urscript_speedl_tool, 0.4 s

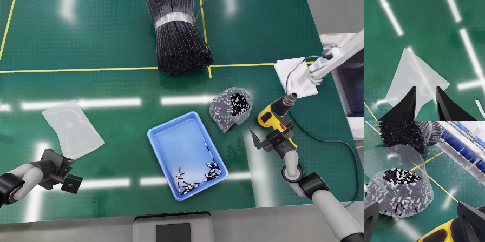R 304 676 228, -43 25 87, 72 -49 49, 89. L -341 693 82, 20 94 28, -40 34 -85, 23. Camera 852, 3 95 32, 100 -3 0

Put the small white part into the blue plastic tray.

speedl(in_tool([-0.014, 0.051, -0.047, -0.33, -0.23, 0.60]), a=5) # right
rq_move(1) # right
speedl(in_tool([-0.114, 0.090, 0.015, -0.35, -0.46, -0.36]), a=5) # left
rq_move(186) # left
